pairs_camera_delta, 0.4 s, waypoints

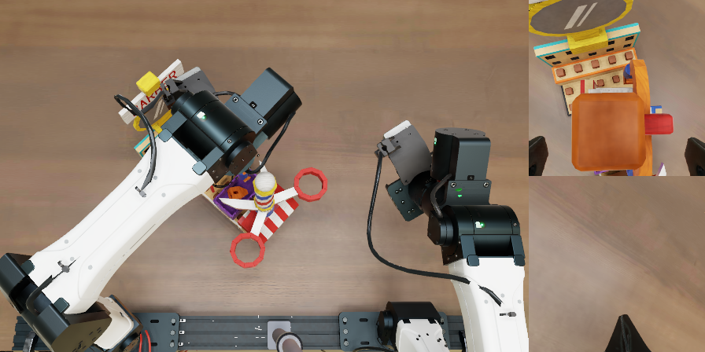R 236 -8 735, -1 -29 96, 84 -53 -15, 0. L -85 -63 690, -25 -18 95, 84 -52 12, 85. Camera 896, 1 -29 -96

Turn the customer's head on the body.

R: position x=+2 y=-3 z=-1 rotation rx=+0.8 ry=+0.2 rz=-0.1 | L: position x=-7 y=+2 z=+9 rotation rx=-1.7 ry=-2.6 rz=-1.2 grip=+1
